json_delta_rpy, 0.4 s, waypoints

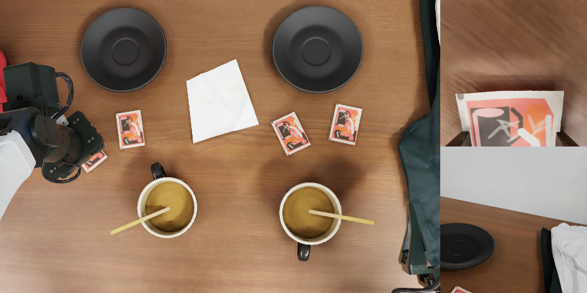R 241 -221 195, 98 15 -9, 16 -97 16, 91. L 326 320 15, 1 6 -100, 64 -76 -4, 43. Camera 265 32 718, 10 7 -99, 1 -100 -6

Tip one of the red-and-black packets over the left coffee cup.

{"right": {"position": {"x": 0.0, "y": 0.0, "z": 0.1}}, "left": {"position": {"x": 8.3, "y": 3.0, "z": 1.1}, "rotation": {"roll": -1.3, "pitch": -1.3, "yaw": 1.0}, "grip": 0.31}}
